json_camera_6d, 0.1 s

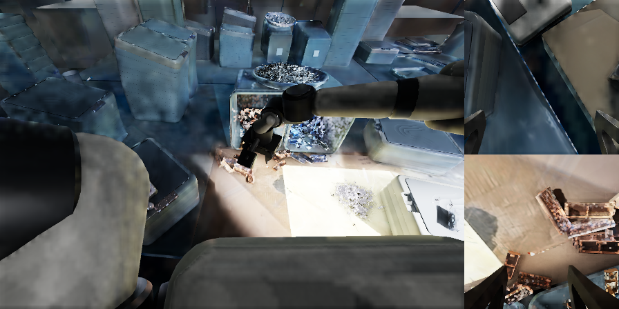R 90 10 568, 7 64 77, -86 -35 37, 49. L -418 68 256, 32 78 53, -57 61 -56, 89. Base. Camera 531, -1 -68 -73
{"right": {"position": [0.090, 0.010, 0.568], "rotation": [-0.511, 0.682, -0.523, -0.857, -0.354, 0.374], "gripper": 0.049}, "left": {"position": [-0.418, 0.068, 0.256], "rotation": [0.760, 0.127, -0.637, -0.567, 0.608, -0.555], "gripper": 0.089}, "base": [0.000, 0.000, 0.000]}

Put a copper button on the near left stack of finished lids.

{"right": {"position": [0.105, 0.008, 0.580], "rotation": [-0.576, 0.640, -0.509, -0.816, -0.411, 0.407], "gripper": 0.041}, "left": {"position": [-0.418, 0.068, 0.257], "rotation": [0.760, 0.127, -0.637, -0.567, 0.610, -0.554], "gripper": 0.089}, "base": [0.000, 0.000, 0.000]}
